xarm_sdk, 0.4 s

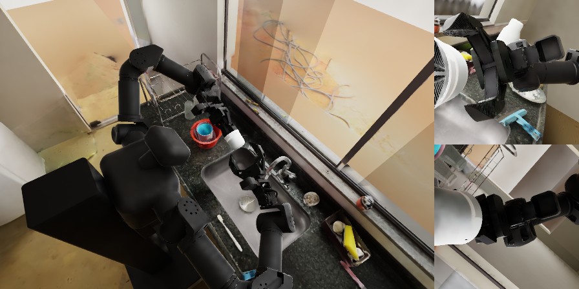R 367 -61 433, 17 98 14, 73 -22 65, 95. L 369 -46 434, -1 -94 -34, -50 30 -81, 6. Camera -12 -460 1181, 33 49 -81, 83 -56 0
right.set_servo_cartesian([367.2, -61.2, 433.4, 77.6, -48.2, 179.6])
right.set_gripper_position(850)
left.set_servo_cartesian([368.7, -45.6, 434.0, -112.6, -28.2, -169.2])
left.set_gripper_position(51)

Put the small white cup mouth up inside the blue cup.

right.set_servo_cartesian([363.6, -75.3, 450.2, 77.7, -47.9, 179.6])
left.set_servo_cartesian([372.9, -29.8, 455.6, -112.8, -27.7, -169.0])
left.set_gripper_position(341)
